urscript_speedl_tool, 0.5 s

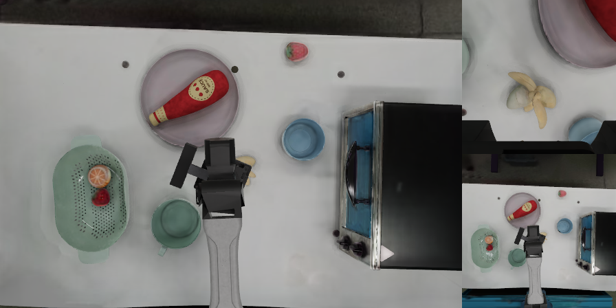R 45 906 -43, 3 99 15, 37 -15 92, 41. Camera 1046, 2 100 2, 100 -2 0

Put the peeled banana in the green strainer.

speedl(in_tool([-0.006, 0.003, 0.014, 0.02, -0.02, -0.01]), a=5)
rq_move(112)
